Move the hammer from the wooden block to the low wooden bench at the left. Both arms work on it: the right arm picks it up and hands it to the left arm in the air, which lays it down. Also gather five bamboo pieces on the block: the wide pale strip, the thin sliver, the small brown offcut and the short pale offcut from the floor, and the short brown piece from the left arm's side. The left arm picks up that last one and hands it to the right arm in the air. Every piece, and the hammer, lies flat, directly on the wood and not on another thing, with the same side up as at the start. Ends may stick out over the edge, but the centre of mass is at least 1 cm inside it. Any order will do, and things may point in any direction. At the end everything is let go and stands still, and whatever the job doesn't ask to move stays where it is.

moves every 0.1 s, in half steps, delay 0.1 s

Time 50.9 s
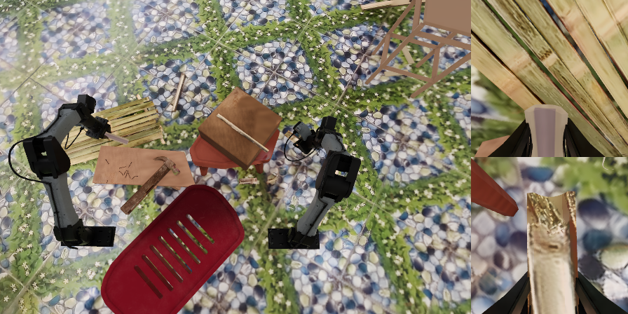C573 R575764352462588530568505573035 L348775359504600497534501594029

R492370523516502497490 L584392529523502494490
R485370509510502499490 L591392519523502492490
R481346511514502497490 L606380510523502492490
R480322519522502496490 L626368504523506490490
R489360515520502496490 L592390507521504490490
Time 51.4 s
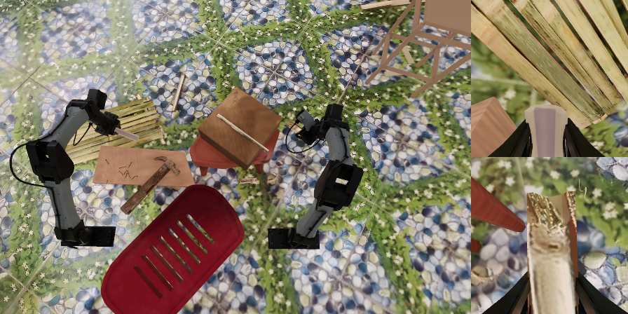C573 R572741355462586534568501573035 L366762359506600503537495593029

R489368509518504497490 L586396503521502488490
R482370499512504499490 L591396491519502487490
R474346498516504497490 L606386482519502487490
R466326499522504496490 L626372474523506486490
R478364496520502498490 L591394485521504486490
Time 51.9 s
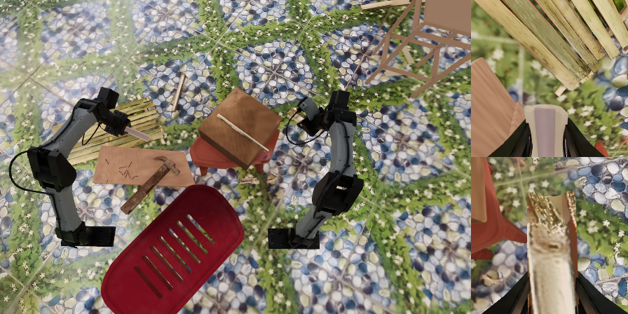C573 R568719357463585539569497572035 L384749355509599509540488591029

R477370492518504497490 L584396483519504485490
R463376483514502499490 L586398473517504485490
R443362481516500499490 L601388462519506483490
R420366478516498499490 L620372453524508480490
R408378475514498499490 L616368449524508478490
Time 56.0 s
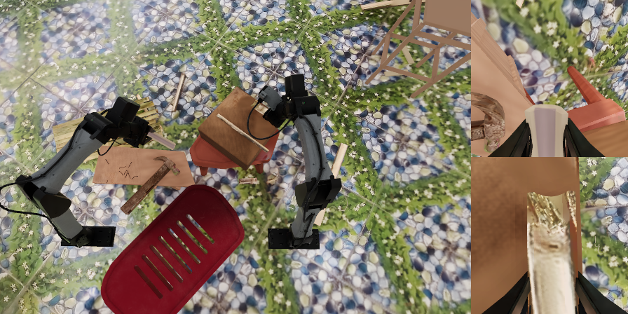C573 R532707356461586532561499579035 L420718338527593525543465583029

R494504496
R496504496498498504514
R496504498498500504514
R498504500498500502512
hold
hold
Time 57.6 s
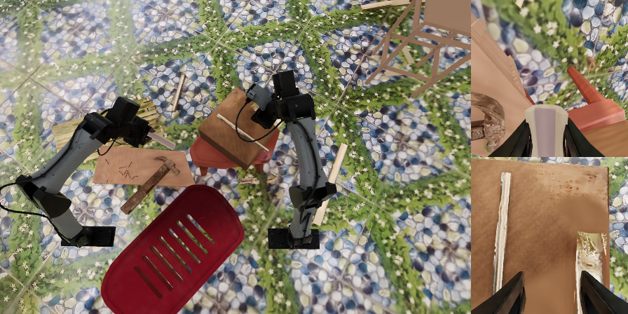C573 R519693349457585531556499583048 L420718338527593525543465583029

R445494484509500493500
R449486482513502493505
R447482480515502493505
R436480475517502493500
R450480478514502495500
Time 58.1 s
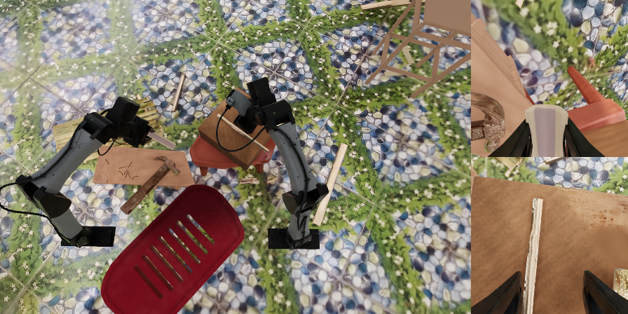C573 R501695344457584533551493585052 L420718338527593525543465583029

R453484480514504495500
R449486480514504495500
R438486475516502495500
R451484480514502495500
R453486480516504495507
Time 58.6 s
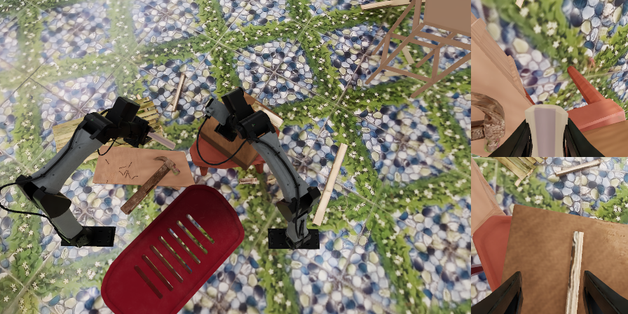C573 R486696338456583534547489587052 L420718338527593525543465583029

R449488484518504497507
R438492477518502495500
R453490480516504497500
R453496484518504497500
R451504484516506495500
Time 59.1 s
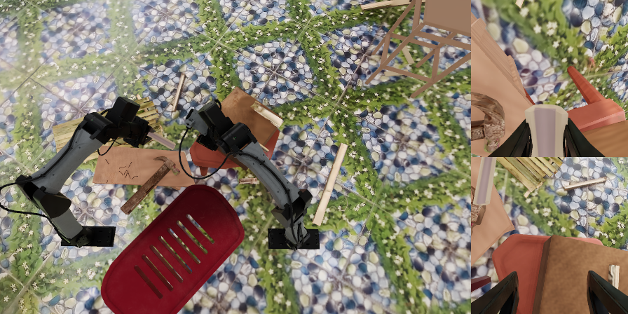C573 R474696333455580539545482588059 L420718338527593525543465583029

R442504477518504495500
R451500484516504497500
R455516486514506495505
R449526490516506495505
R441536485517504493500
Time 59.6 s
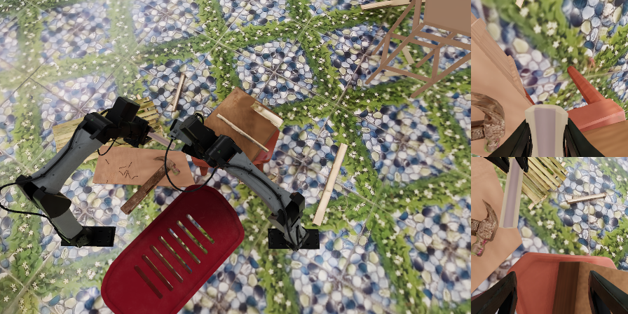C573 R461697327453576545543475587062 L420718338527593525543465583029

R451536486513504491500
R460540493511506491500
R466538501511508493500
R468536501511508493500
R472536500509506493500
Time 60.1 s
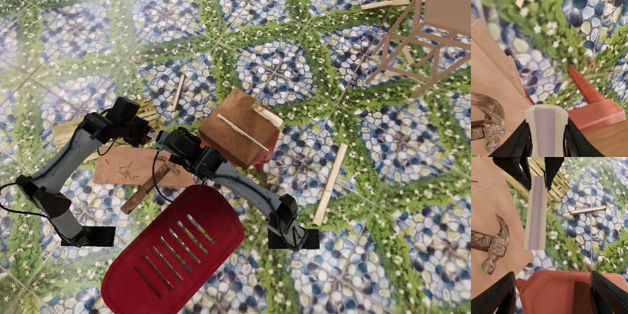C573 R450700321451572549541469586063 L420718338527593525543465583029

R478534502509506493500
R484530505509506493500
R485526507506508494500
R485526507506506494500
R484526505506506494500
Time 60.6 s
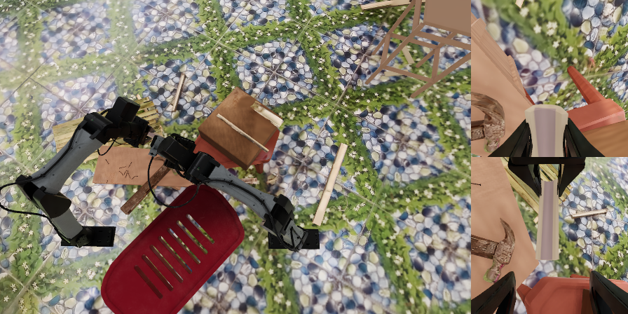C573 R446703320451571551541467585063 L420718338527593525543465583029

R484526505506506494500
R488526505507506492500
R493524509506506494500
R497520512504506494500
R499518510504506494500
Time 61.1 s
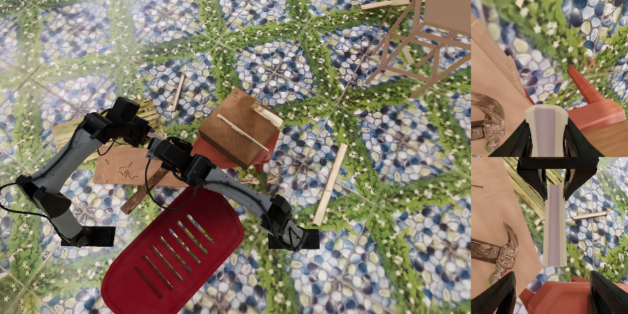C573 R444704319451570552541466585063 L420718338527593525543465583029

R501516510504506494500
R501516510504506494500
R499514508502504494500
R498512506
R498502504
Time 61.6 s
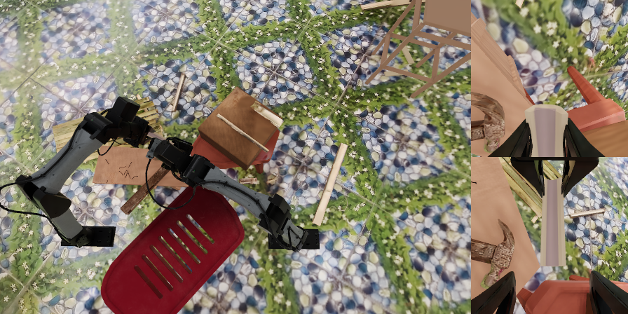C573 R444707320455571553541463584063 L420718338527593525543465583029

R498492502
R498486500
R498486500
R498486500
R498488500
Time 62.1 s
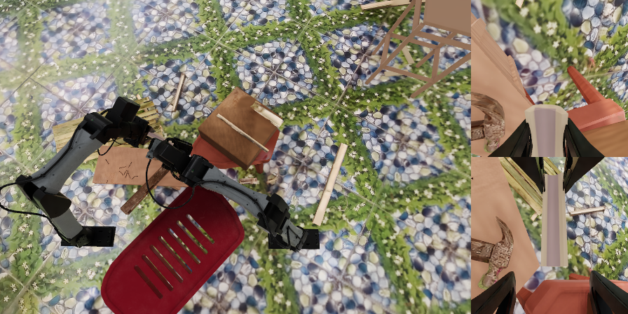C573 R444707320455571554541463583063 L420718338527593525543465583029

R500492500
R500496500
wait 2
R485510513
R474520524502502502500
R472532528
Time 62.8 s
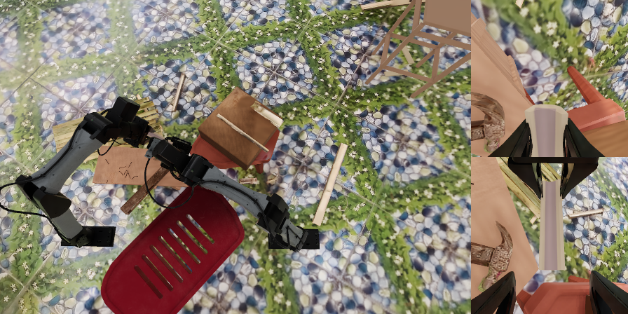C573 R442706321454570555542463583063 L420718338527593525543465583029

R478546528
R486540529
R490530525
R492522523
R496518520
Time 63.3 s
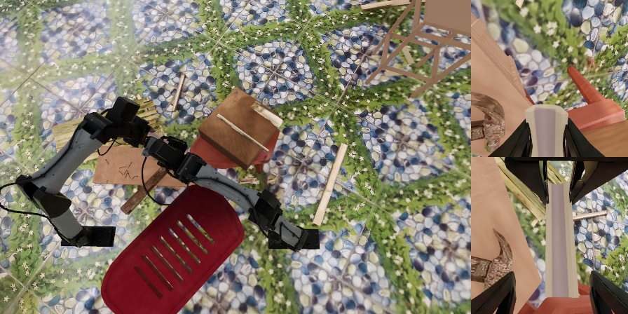C573 R438712324454570554542463583063 L420718338527593525543465583029

R498520522
R500522522
R502526524
R502530524
R502530520
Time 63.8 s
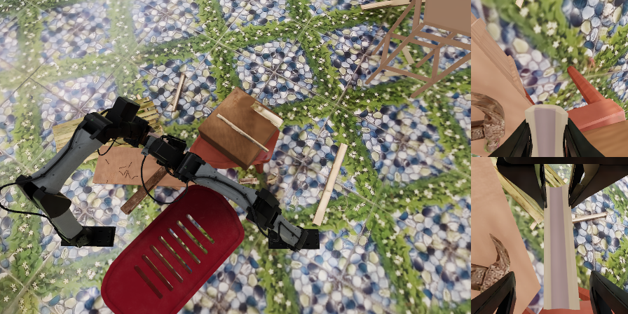C573 R437713326454569555543463582063 L420718338527593525543465583029

R505528516498500496490
R503524512498498496490
R505520512498498498495
R505520512
R505520512
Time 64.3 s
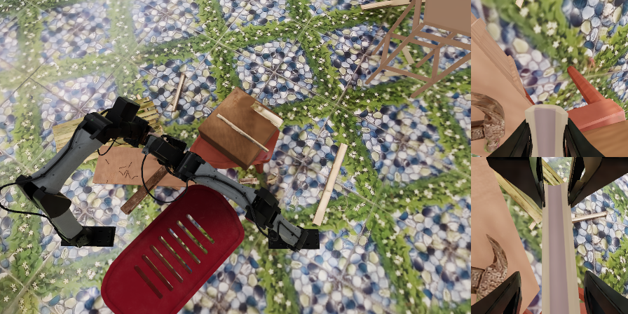C573 R437714327454569556543463582054 L420718338527593525543465583029

R505522508
R504522502496498496500
R500518498
R500512496498500498493
R502508498498500498493
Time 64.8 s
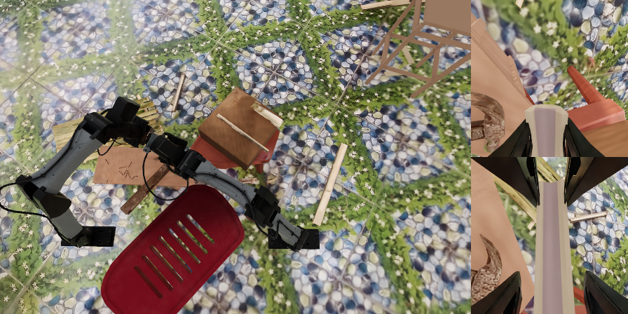C573 R437716328454570555543463583051 L420718338527593525543465583029

R502504498
hold
hold
hold
R502500498500500498460
R500500500500500500460
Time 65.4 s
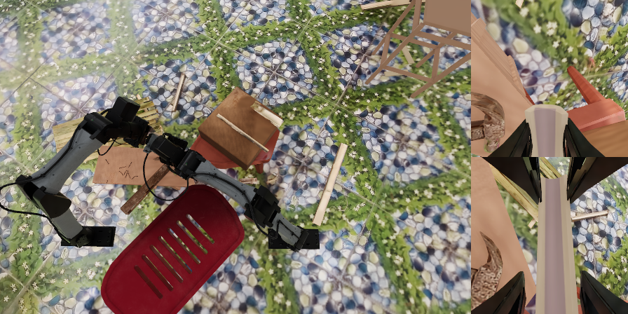C573 R437717328455570555542463583038 L420718338527593525544465583029

R498500498500500500472
R498500498500500500472
R498500498500500500472
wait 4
L502498500500500500517
L502498500500500500517
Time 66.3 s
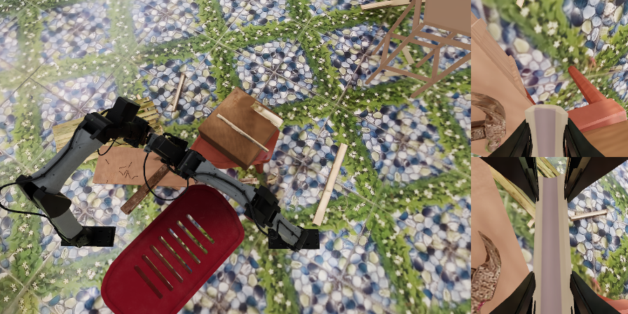C573 R438717328455570555542463583029 L420719338527593524544466583030

L500498500500500500514
R498494502
R500492502
R498492500
R498492500 L489474491
R498492502 L477448484
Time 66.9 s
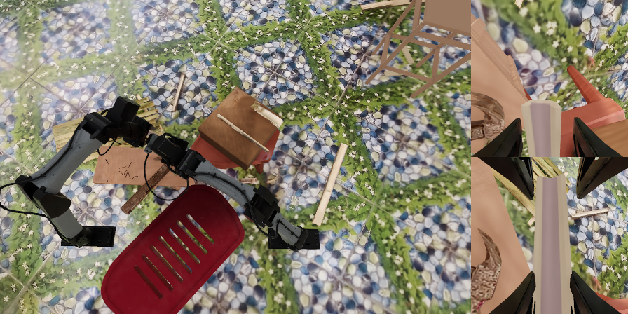C573 R438718328456571555542463583029 L420718338527593525544465583044

R500492502 L474434480
R514490505498502502490 L453436486
R528488506496504500490 L431442490
R540486507494506498490 L413440489
R541484509494506500490 L431442485506504496500
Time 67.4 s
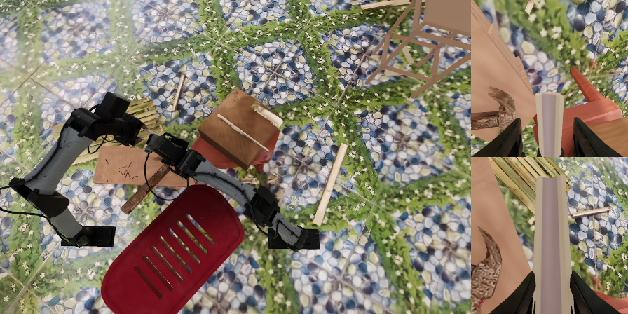C573 R439719328457573553542464583029 L411710337525594523542468585044

R550462508494506504490 L433452481504506496500
R558440503493506508490 L427468478500508498500
R564418499495506512490 L411476479498506500500
R554418498497504512490 L426480478498506500500
R554416496497504514490 L430478476500508500500
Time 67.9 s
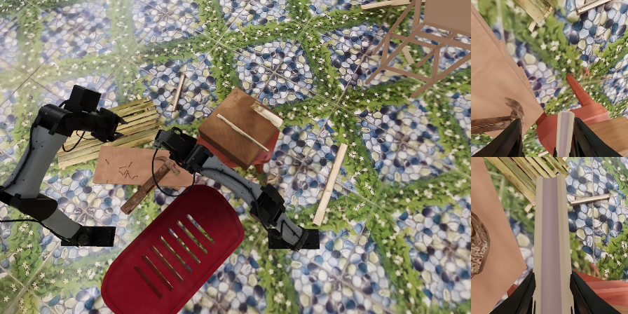C573 R448714330459575551544467584029 L396703338526593526540465585044

R557420492495502514490 L426480474498510500500
R563418493495502516490 L412478475498508500500
R551426494497502516490 L434480477500508498500
R557428494497502516490 L468484477502510498500
R567434495495500514490 L492488473500510498500
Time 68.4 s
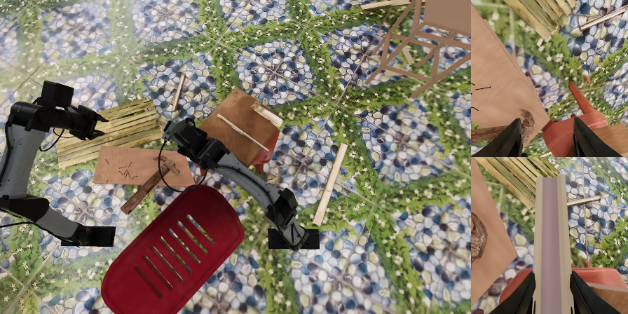C573 R457702331454573550547472584029 L382700339526593526540465585044

R578434498493500515490 L498492472498508498500
R558442499497500514490 L498494474498506498500
R560448497497500514490 L498494474498506498500
R568460499495498512490 L496494476
R582460504493498511490 L498494480
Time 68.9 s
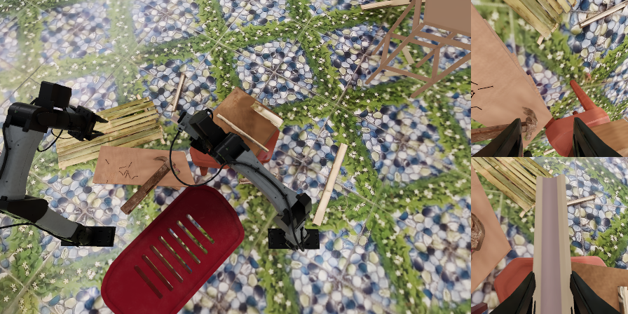C573 R468695333450572549551479583029 L383700337528593525542465584044

R564462501495498510490 L497496490
R562464499497498510490 L496502494
R568470499495496512490 L496504498
R584472503495498512490
R564474499497498510490
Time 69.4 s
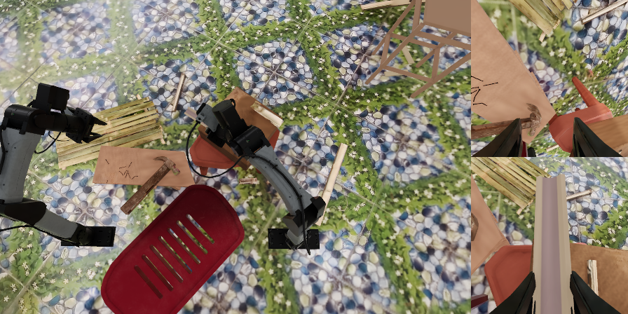C573 R484691339447571547555487582029 L382699335529593524543465583044

R561478495497498510490
R567484495497496510490
R582488500495498512490
R562484497499498510490
R557490492499498510490
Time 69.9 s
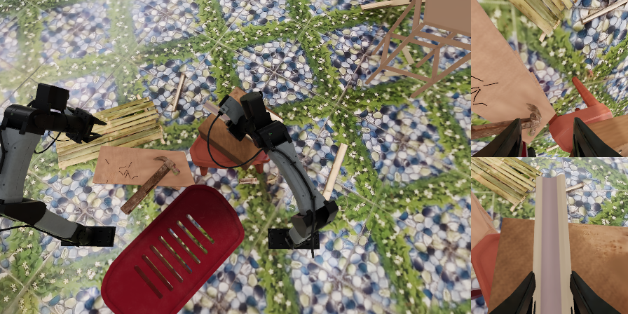C573 R499690343446570546559492580029 L382699335529593524543465583044

R561500493497498510490
R568504499497498510490
R556498498499498508490
R539498493502496506490
R531498488502496506490
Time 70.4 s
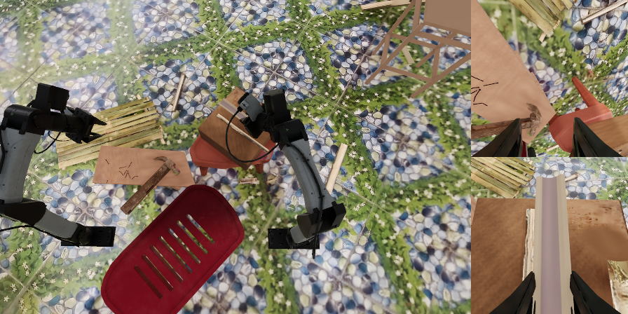C573 R510694345444570544561498579029 L382699335529593524543465583044

R533500491502496506490
R531498492502498506490
R523494490504498504490
R519492487504496504490
R517492487504496504490
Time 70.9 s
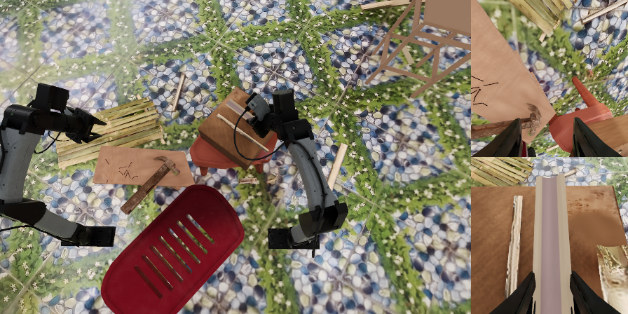C573 R515697346444570543561501579029 L382699335529593524543465583044

R519490489504498504490
R517492489
R517490489504498504490
R511488487504498504490
R507486487504498504490
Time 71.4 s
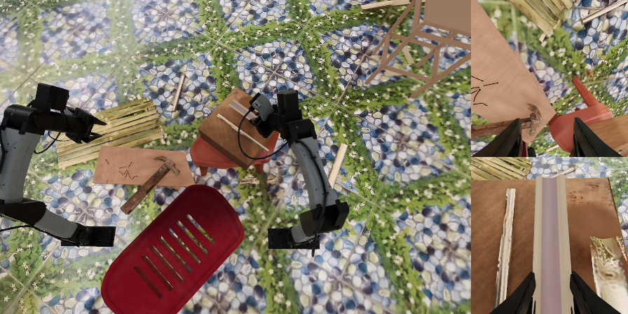C573 R518699347443570543562502578029 L382699335529593524543465583044

R503484484504496502490
R503484486506496502490
R505482486506498502490
R505484486
R503484488
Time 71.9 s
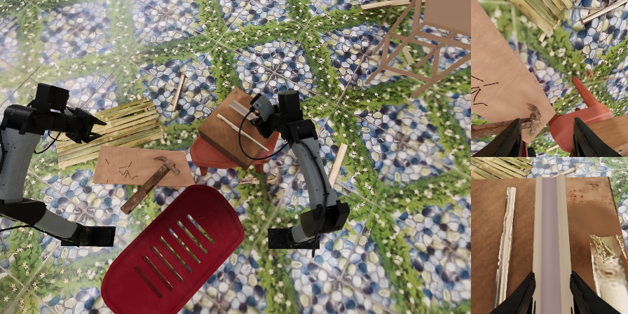C573 R518698346443570543561502579029 L382699335529593524543465583044

R500490494
R500500498
R500504500
R502504500
hold
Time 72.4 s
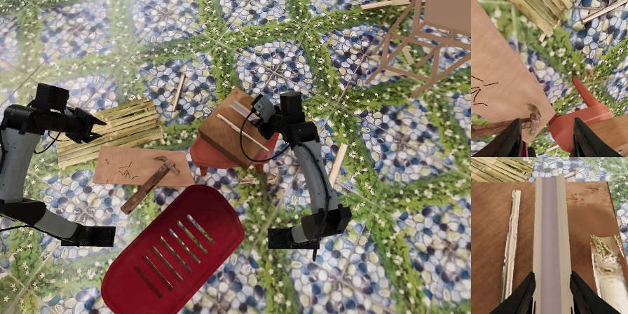C573 R518696345442568544561501579029 L382699335529593524543465583044

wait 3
R498528502
R496554502
R496568498
R496562496
R496534498
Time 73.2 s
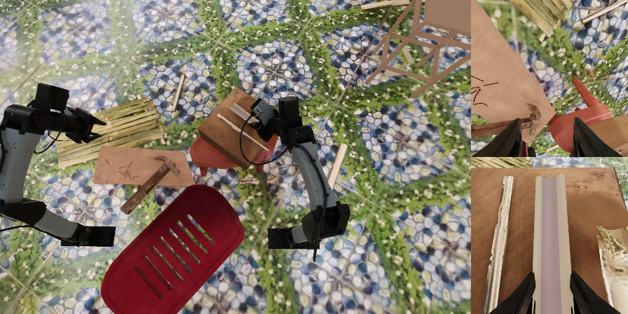C573 R518706346442568544561501579029 L382699335529593524543465583044

R496512498
R496504498
R496504498
R496504498
R496504498
R498504498498500500514
R500504498498500500514
R500504498498500500512
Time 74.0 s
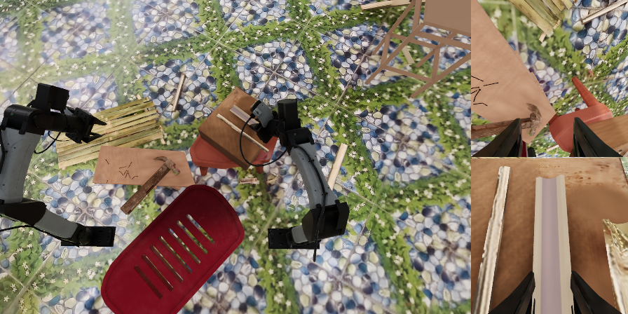C573 R518707346442568544561501579041 L382699335529593524543465583044

R500504498
hold
hold
R513468491
R524430482
R542418473
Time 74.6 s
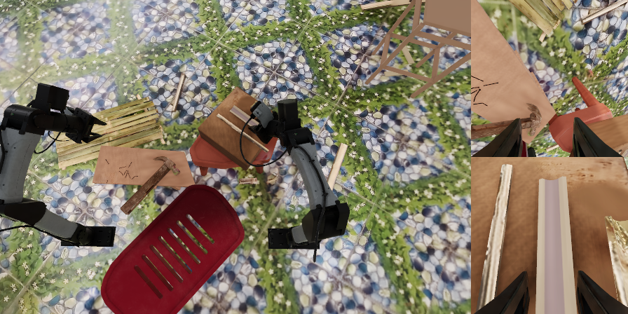C573 R519707342443572540561505579042 L382699335529593524543465583044

R556414478516500505500
R564420471522498506500
R542440479518494505500
R540470471514492505500
R547496464510492505500
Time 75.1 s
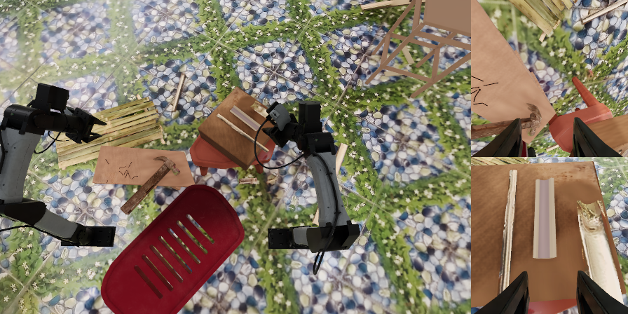C573 R531695337442567546563501578042 L382699335529593524543465583044

R564502453508496505500
R545492461510494503500
R537500461512492503500
R538518455512492505500
R548530448510492505500
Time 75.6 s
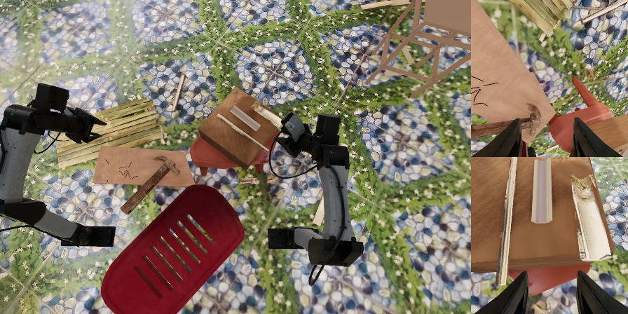C573 R543698328441565548564501577042 L382699335529593524543465583044

R533516464512492503500
R519524467512488503500
R513540463510488505500
R517556459508488507500
R512538473510490505500
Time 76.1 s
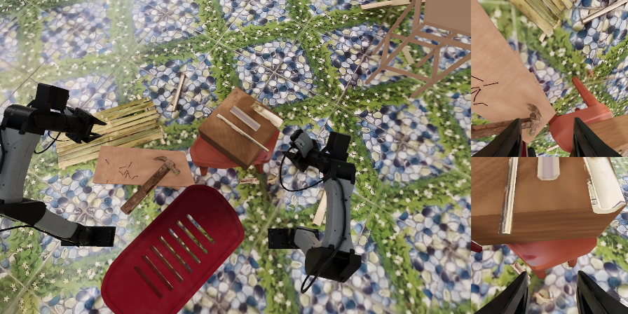C573 R550708319439563548563502578042 L382699335529593524543465583044

R504538476510488505506
R500546474510488505506
R501562468506488504500
R500544476506490504500
R496544478508488505500
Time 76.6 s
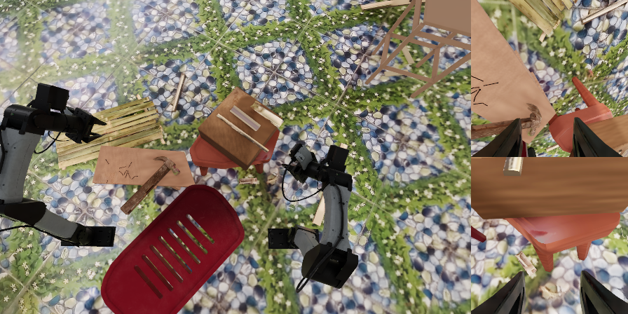C573 R551721312435562544559504580047 L382699335529593524543465583044

R494550477510488505500
R492564471506488506500
R494546479506490504500
R490548479504490504505
R488558477504488506505
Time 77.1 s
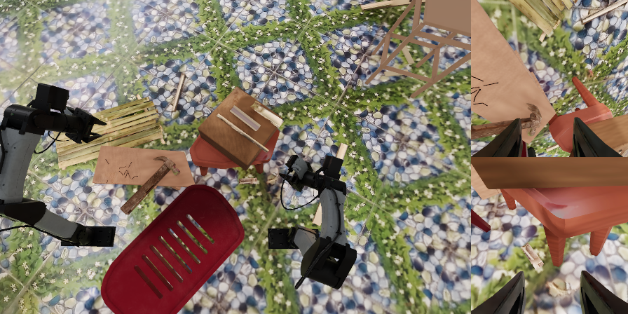C573 R550731307433560542555503583049 L382699335529593524543465583044

R486572469500488506500
R490554477500490506500
R488552477502490506500
R486558475502490504500
R481570464498490506500
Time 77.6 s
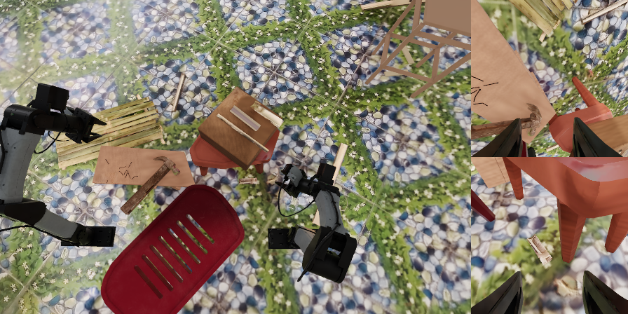C573 R547746300429560538550504587052 L382699335529593524543465583044

R486552473498492506500
R484552473498492504500
R482558474500490502500
R477570464496488502500
R480554468496490504500
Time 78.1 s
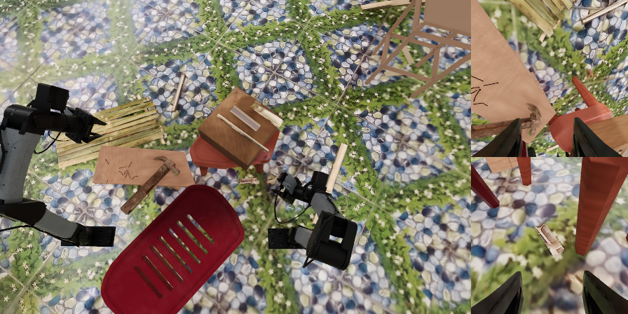C573 R544759294428560534547506588052 L382699335529593524543465583044

R477558480496490498500
R472566494499490492500
R469576491493490489500
R477562484485496493500
R482546503485502493500
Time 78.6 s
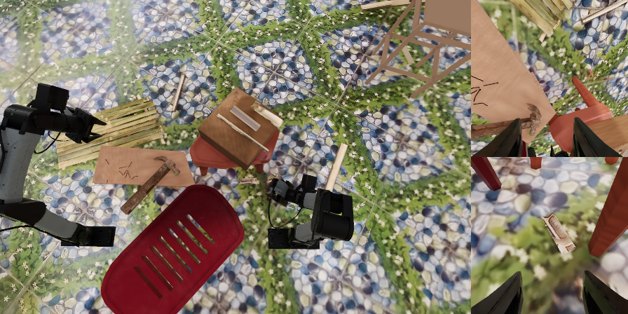C573 R539771292428563530539501592052 L382699335529593524543465583044

R484532521491506493500
R484526527492506493500
R488524525490508495500
R492520525492508495500
R496516528494508496500
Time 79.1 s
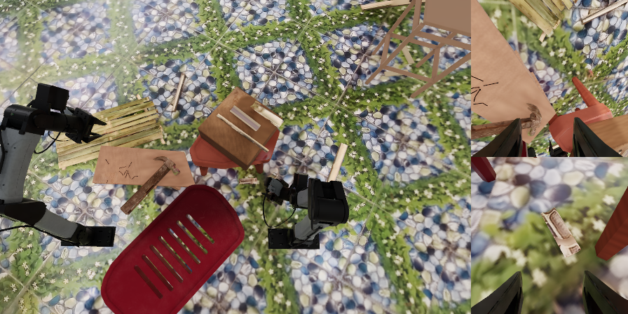C573 R536776295431566529539500592052 L382699335529593524543465583044

R496514530498506496500
R496512530498504496500
R494514530
R494512530500504496500
R496510524
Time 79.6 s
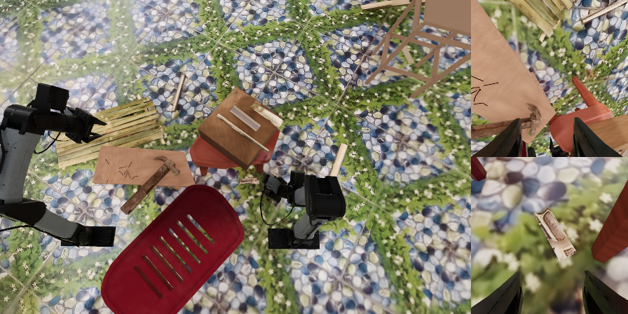C573 R535777299433568531541499591052 L382699335529593524543465583044

R499508518
R501508514
R499506514
R499506514
R499506514
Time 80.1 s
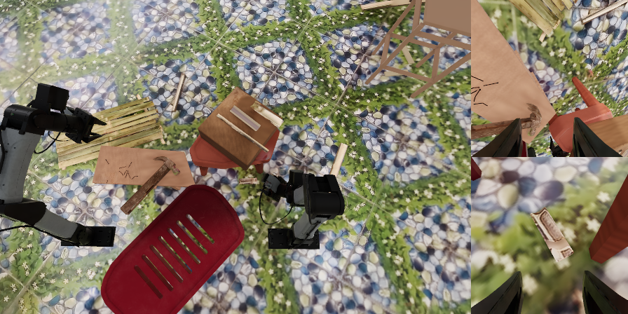C573 R535778299434568531542499591052 L382699335529593524543465583044

R499504512
R499502508
R500500504
hold
hold
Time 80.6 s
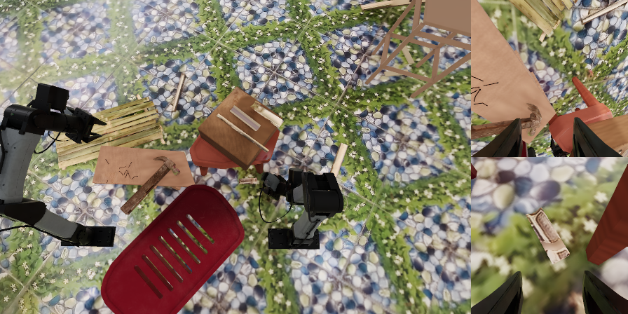C573 R535778301434569531542499591052 L382699335529593524543465583044

R492528505498498502500
R485556511
R481572507494498504500
R475570506492498503500
R471564512494498502500
R477542508
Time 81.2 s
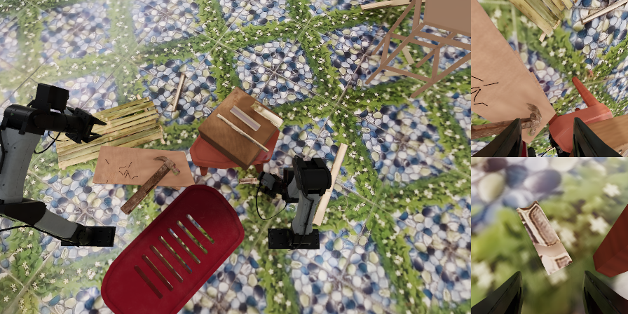C573 R531790304433568530540499592052 L382699335529593524543465583044

R479532506494502502500
R479526508496504502500
R485520507
R496512498494504500500
R502504496
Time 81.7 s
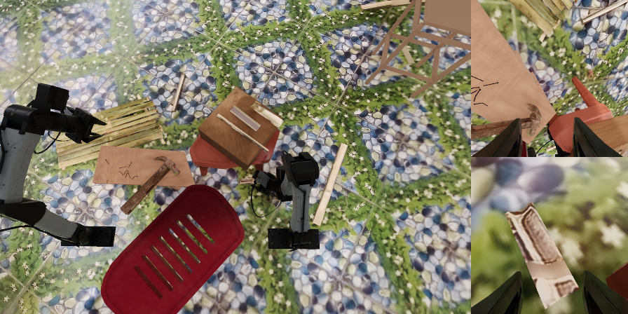C573 R526796307432567529540500592052 L382699335529593524543465583044

R502502496
R502502496
R497502486
R492502477
R491504467
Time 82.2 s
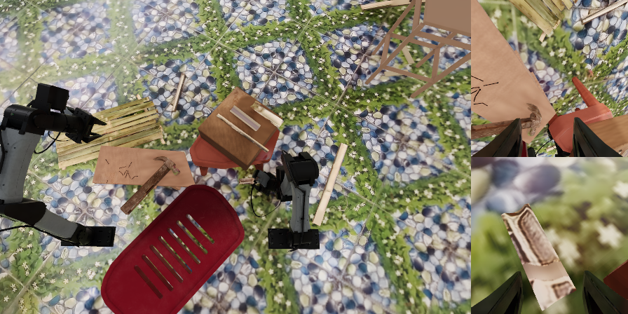C573 R525796308432566532540498592052 L382699335529593524543465583044

R493506459492500499500
R497506462490502499500
R499504466492502499500
R499504468494502500500
R497506466494500498500
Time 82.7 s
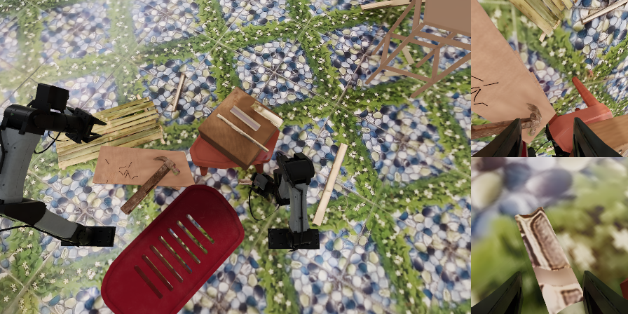C573 R523796304432566531540498592052 L382699335529593524543465583044

R499506468492500497500
R502504476494502498500
R503502482
R505504482
R505504482494500500500
